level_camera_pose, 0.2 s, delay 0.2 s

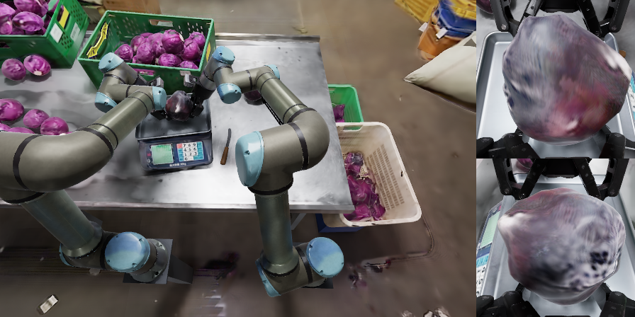R -209 861 721, -53 85 -6, -11 0 99, 74. L -298 862 708, 45 89 5, 11 0 -99, 75. Camera 1032, 0 87 48, 100 0 0
R448715430447585494489500599074 L426716427545589505511500401075

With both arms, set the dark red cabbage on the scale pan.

R447721430447585494489501599074 L425721427545589505511500401074
